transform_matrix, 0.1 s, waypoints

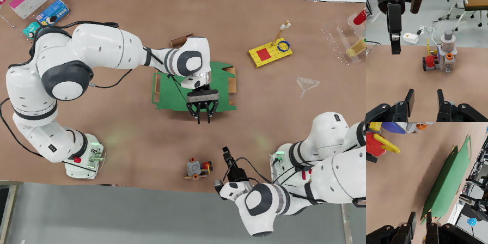R -10 -173 160, 82 21 -53, 39 47 79, 21. L 121 -66 185, -73 -15 -67, -15 99 -6, 40. Camera -145 23 1114, 26 0 -96, 5 -100 1
right matrix: -0.418 0.388 0.822 -0.010 0.856 0.472 0.212 -0.173 -0.306 0.791 -0.529 0.160; gripper: 0.021
left matrix: -0.670 -0.150 -0.727 0.121 -0.056 0.987 -0.151 -0.066 0.740 -0.060 -0.670 0.185; gripper: 0.040

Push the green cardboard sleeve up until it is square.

right matrix: -0.478 0.507 0.718 0.027 0.670 0.738 -0.075 -0.128 -0.568 0.445 -0.692 0.175; gripper: 0.048
left matrix: -0.737 -0.140 -0.661 0.208 -0.072 0.989 -0.130 -0.053 0.672 -0.048 -0.739 0.182; gripper: 0.057
